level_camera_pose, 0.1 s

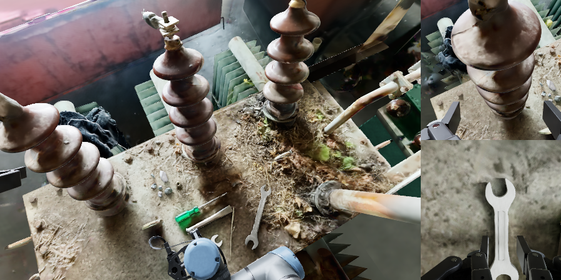R -7 834 -44, 0 100 0, -48 0 88, 32. L -393 425 110, -4 87 48, 100 2 4, 87. Camera 857, 2 92 39, 100 -2 0
R498708239500600500452500588032 L402606278496587548600502504087

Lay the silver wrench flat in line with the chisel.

R498710239500600500453500588033
